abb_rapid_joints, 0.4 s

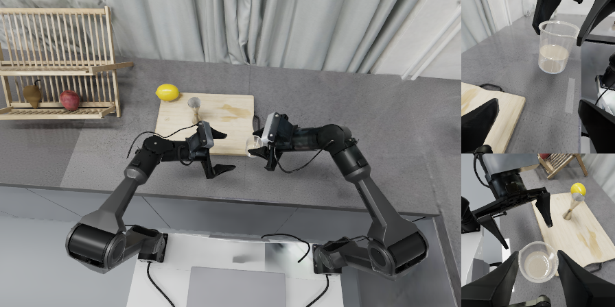R joints 28 77 -79 40 61 -58, 245 -17 236, 23 74 -63, 97 -24 7, 48. L joints -13 71 -50 -71 56 96, 248 61 169, 28 -85 -44, -95 -30 -4, 100. Camera -119 39 872, 46 1 -89, 7 -100 2
T_ROB_R: MoveAbsJ [27.6,77.1,-79.2,39.6,60.9,-58.3], vmax, fine, tool0;
T_ROB_R: g_MoveTo 48.4;
T_ROB_L: MoveAbsJ [-13.1,70.7,-49.6,-70.9,55.7,95.5], vmax, fine, tool0;
T_ROB_L: g_MoveTo 99.8;

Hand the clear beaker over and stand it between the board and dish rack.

T_ROB_R: MoveAbsJ [27.0,78.9,-79.2,43.1,63.5,-59.1], vmax, fine, tool0;
T_ROB_R: g_MoveTo 42.1;
T_ROB_L: MoveAbsJ [-12.5,69.8,-49.2,-74.5,61.1,96.3], vmax, fine, tool0;
